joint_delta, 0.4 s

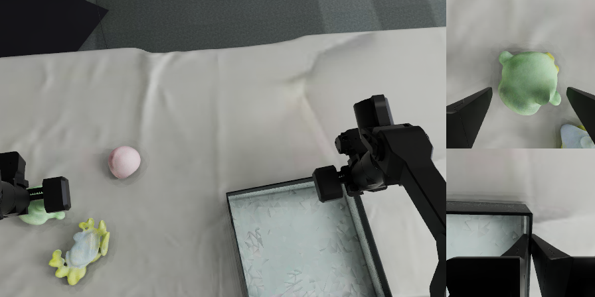R joints 1 129 101 -58 0 -5, 446 -244 70, 7 0 -100, 10 -99 1, 2. L joints 18 136 110 -54 3 14, 480 392 66, 20 0 -98, 5 -100 1, 86. Camera 204 46 944, 37 -4 -93, -11 -99 0

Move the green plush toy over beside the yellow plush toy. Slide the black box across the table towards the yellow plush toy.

R500500500500500500498 L501482519464500502499
